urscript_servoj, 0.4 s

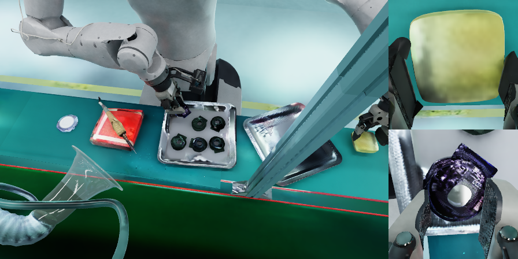R joints -66 -63 20 -123 -64 -11 82, 160 37 64, 1 38 -93, 100 -4 0, 38. L joints 122 -52 -133 -85 43 -38 -54, 190 631 47, 37 0 -93, 0 -100 0, 60. Camera 577 140 687, -48 -6 -88, -13 99 0
servoj([-1.1446, -1.0928, 0.3464, -2.1505, -1.1110, -0.1901, 1.4246]) # right
rq_move(176) # right
servoj([2.1300, -0.9035, -2.3259, -1.4800, 0.7542, -0.6598, -0.9392]) # left
rq_move(128) # left

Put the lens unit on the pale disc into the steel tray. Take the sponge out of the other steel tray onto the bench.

servoj([-1.1443, -1.0713, 0.3029, -2.0752, -1.1470, -0.1935, 1.3164]) # right
rq_move(255) # right
servoj([2.0870, -0.9042, -2.2653, -1.4087, 0.8195, -0.6676, -0.8637]) # left
rq_move(213) # left
